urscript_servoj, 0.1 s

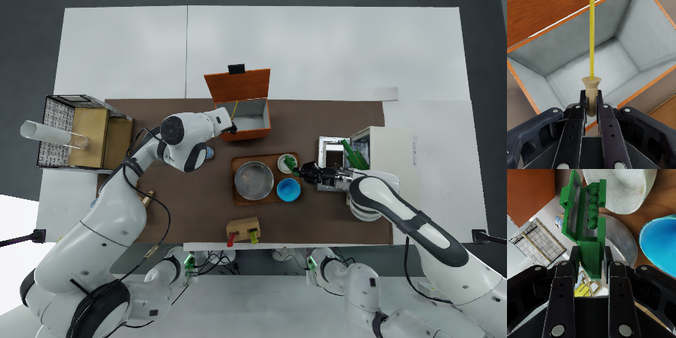R joints 82 -27 -74 -144 54 145 12, 489 -212 155, 18 82 -55, -67 -31 -68, 28. L joints -11 22 -23 -97 4 147 -1, 699 87 193, 39 -29 -87, -46 -88 9, 13. Camera 435 -17 874, 9 0 -100, 0 -100 0
servoj([1.4236, -0.4686, -1.2845, -2.5149, 0.9343, 2.5365, 0.2111]) # right
rq_move(175) # right
servoj([-0.1982, 0.3790, -0.3941, -1.6921, 0.0659, 2.5612, -0.0158]) # left
rq_move(217) # left

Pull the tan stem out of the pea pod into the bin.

servoj([1.5185, -0.4125, -1.4157, -2.4345, 1.0676, 2.4206, 0.4790]) # right
rq_move(255) # right
servoj([-0.2225, 0.3911, -0.3665, -1.6685, 0.1000, 2.5790, -0.0668]) # left
rq_move(240) # left
